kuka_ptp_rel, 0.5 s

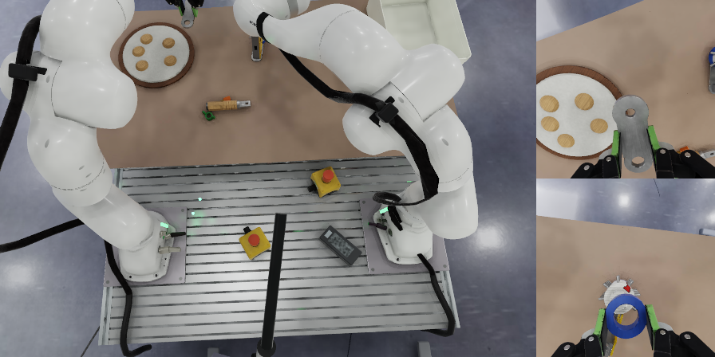R joints -96 -28 125 -100 19 136 15, 596 1 165, 35 7 -94, 21 -98 1, 48. L joints -39 12 24 -99 -5 112 -2, 594 217 172, -1 -1 -100, -17 -99 1, 35. Camera -219 21 1083, 29 -1 -96, -6 -100 -1

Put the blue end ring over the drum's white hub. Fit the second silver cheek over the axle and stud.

R: PTP_REL {A1 -1.93, A2 -1.74, A3 1.76, A4 0.94, A5 1.76, A6 0.96, A7 -2.23}
R: GRIP(7.2)
L: PTP_REL {A1 -0.02, A2 0.06, A3 0.02, A4 0.06, A5 -0.02, A6 -0.01, A7 0.01}
L: GRIP(0.0)
